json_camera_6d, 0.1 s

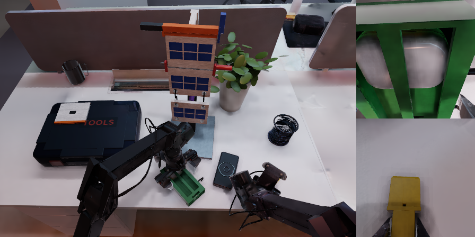R 325 238 820, 63 -7 78, 70 48 -53, 20. L 14 217 822, 19 75 63, 77 -52 38, 87. Camera 815, -3 -61 -79
{"right": {"position": [0.325, 0.238, 0.820], "rotation": [0.333, -0.876, -0.349, 0.704, 0.477, -0.526], "gripper": 0.020}, "left": {"position": [0.014, 0.217, 0.822], "rotation": [-0.611, -0.411, 0.677, 0.768, -0.517, 0.379], "gripper": 0.087}}

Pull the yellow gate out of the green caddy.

{"right": {"position": [0.325, 0.239, 0.820], "rotation": [0.332, -0.879, -0.342, 0.703, 0.472, -0.532], "gripper": 0.046}, "left": {"position": [0.014, 0.217, 0.822], "rotation": [-0.611, -0.410, 0.677, 0.767, -0.516, 0.380], "gripper": 0.046}}
